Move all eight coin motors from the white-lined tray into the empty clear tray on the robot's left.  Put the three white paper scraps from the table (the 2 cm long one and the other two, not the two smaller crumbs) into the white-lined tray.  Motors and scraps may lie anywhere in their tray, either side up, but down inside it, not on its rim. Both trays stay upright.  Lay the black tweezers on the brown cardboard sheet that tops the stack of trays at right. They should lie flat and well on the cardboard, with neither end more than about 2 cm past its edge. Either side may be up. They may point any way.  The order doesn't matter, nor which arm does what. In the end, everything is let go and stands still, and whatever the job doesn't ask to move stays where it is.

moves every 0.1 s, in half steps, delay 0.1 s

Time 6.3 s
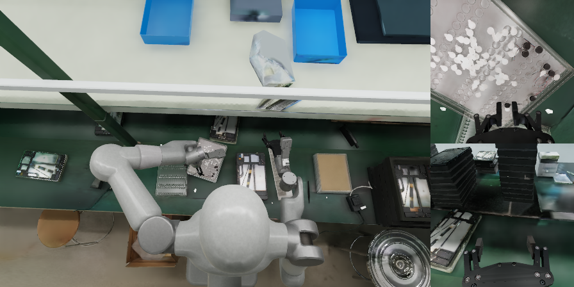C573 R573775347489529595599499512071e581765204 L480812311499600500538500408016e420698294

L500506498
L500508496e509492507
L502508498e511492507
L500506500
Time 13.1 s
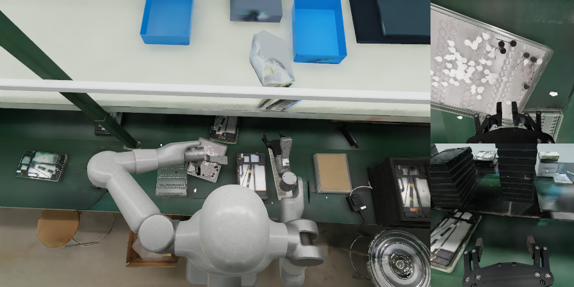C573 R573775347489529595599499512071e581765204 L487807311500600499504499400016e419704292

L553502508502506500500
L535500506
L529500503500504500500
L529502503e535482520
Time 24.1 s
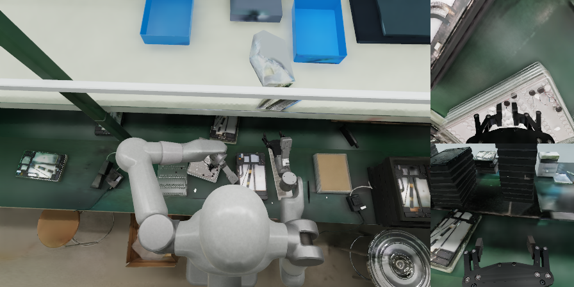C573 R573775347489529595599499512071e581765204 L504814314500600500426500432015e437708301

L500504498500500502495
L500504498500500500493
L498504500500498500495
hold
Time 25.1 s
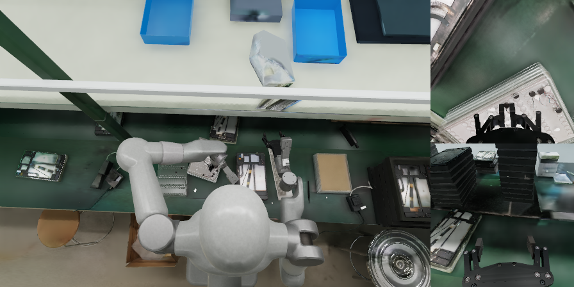C573 R573775347489529595599499512071e581765204 L503812314499600500427499432008e435706301

L474450499500496500504
L451464498502494500500
L439484493502492498500
L437494491500492500500
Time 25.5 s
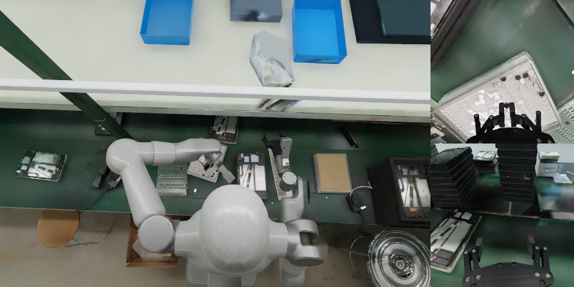C573 R573775347489529595599499512071e581765204 L492807313499600500431499428008e426702297

L437496491500494500500
L434496490500494498500
L436498489500494498500
L436498489500494500500
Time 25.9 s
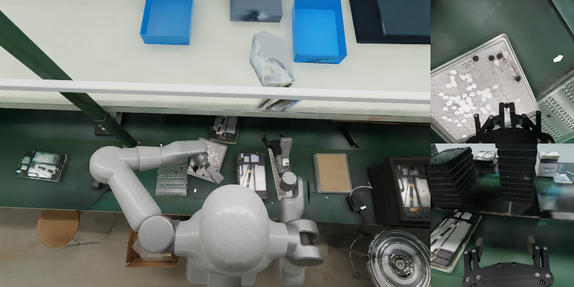C573 R573775347489529595599499512071e581765204 L480807312500600500434500425008e416700291

L434498488500494500500
L438498489500494500500e450500452
L439506491502494500500e454506451
L438516487500494498500
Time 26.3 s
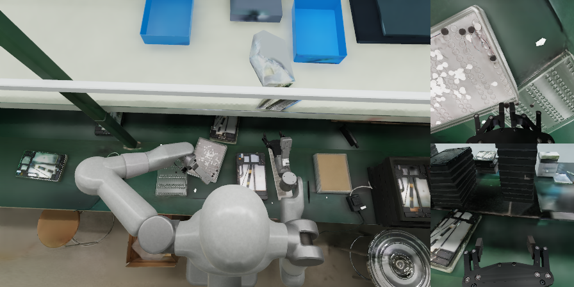C573 R573775347489529595599499512071e581765204 L467807310499600501438500422008e407700282

L442518487498494498500
L459530491500492500500
L473538495500492500500
L479538492
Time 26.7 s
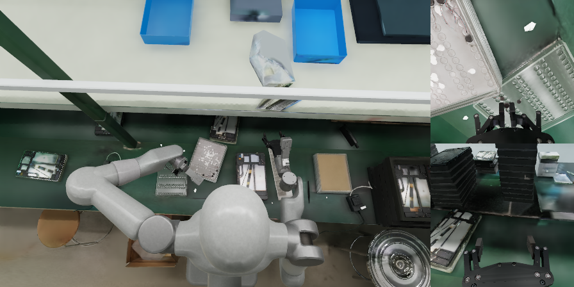C573 R573775347489529595599499512071e581765204 L457814308499600500442500418008e402701276

L483528496500496500500
L490524497
L496522498500496500500
L498518500
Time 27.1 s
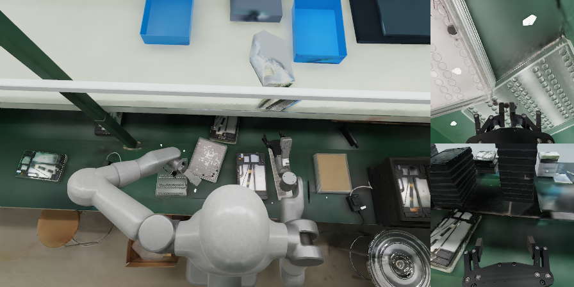C573 R573775347489529595599499512071e581765204 L454819308499600500444500417008e402703276

L500514500500496498500
L500514500
L500510500
L502508502
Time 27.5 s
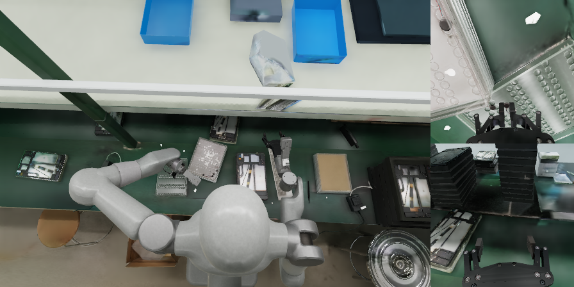C573 R573775347489529595599499512071e581765204 L454822307499600500446500416008e402705276

L504510502500498500500
L504508500500498500514
L504502502500500500508
L502498504
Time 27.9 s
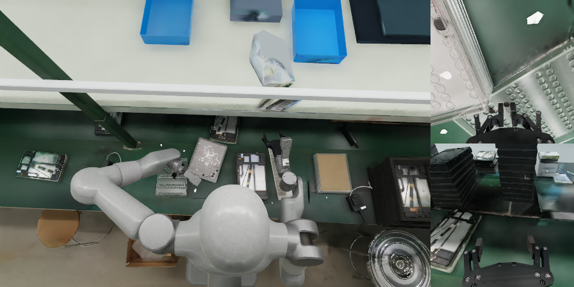C573 R573775347489529595599499512071e581765204 L454823307499600499447499415017e403705277

L504498504
L504498504
L502498504
L502498504
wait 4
L504482500
L506464499500498500500
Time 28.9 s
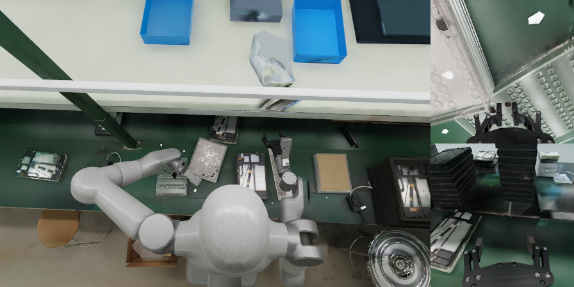C573 R573775347489529595599499512071e581765204 L454821308499600500447499415016e402704276

L518440500502492498500
L530422500502490498500
L551440504500492500500
L565466506500494500500
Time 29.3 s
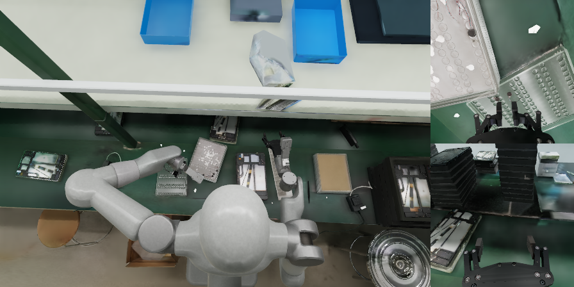C573 R573775347489529595599499512071e581765204 L462809308499600500453500412016e403701277

L573478501500494500500
L548486496
L550496494500498500500e523520523
L562504497500494500500e534530532
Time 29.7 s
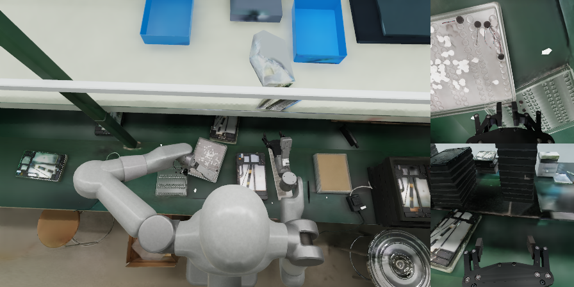C573 R573775347489529595599499512071e581765204 L473806309499600501457500410016e409703284

L574506497498494498500
L550506498
L550504500500496500500
L560504499500494500500
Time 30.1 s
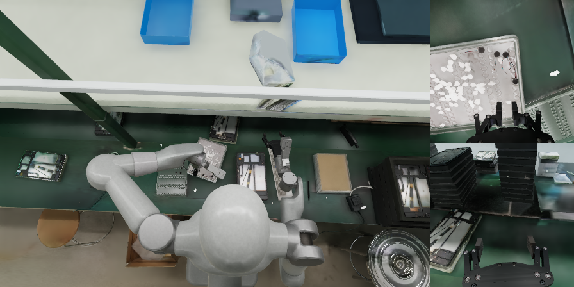C573 R573775347489529595599499512071e581765204 L484807309499600500460500408016e416707290

L566504498500496500500
L544506499
L536504500500496500500
L532504500500492500500
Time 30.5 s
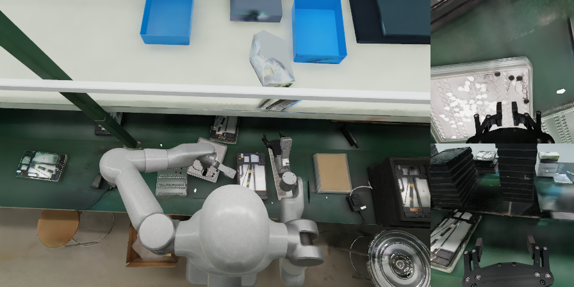C573 R573775347489529595599499512071e581765204 L494807310500600501463500407016e423711295

L530504498
L524504497498496500500
L520502498
L514502498
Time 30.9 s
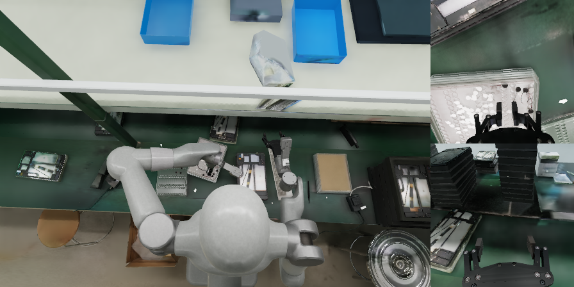C573 R573775347489529595599499512071e581765204 L500808310500600500466500406016e428713296

L510504497500496500500
L510504497500494500500
L514504496498494500500
L514502498498494500500
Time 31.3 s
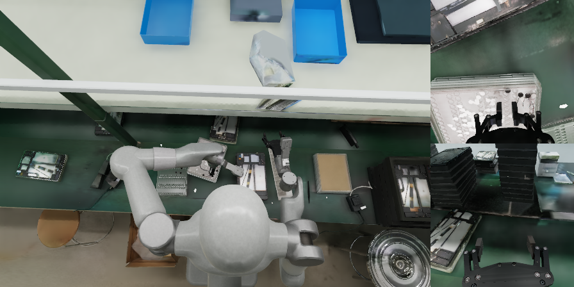C573 R573775347489529595599499512071e581765204 L502808310500600500469500405016e430714297

L508502499
hold
hold
hold
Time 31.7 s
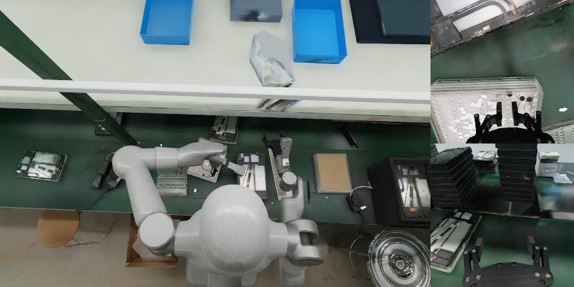C573 R573775347489529595599499512071e581765204 L503808310500600500470500405016e431716297

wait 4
L499510494
L499518490
L499520490
L497518494
L498516498
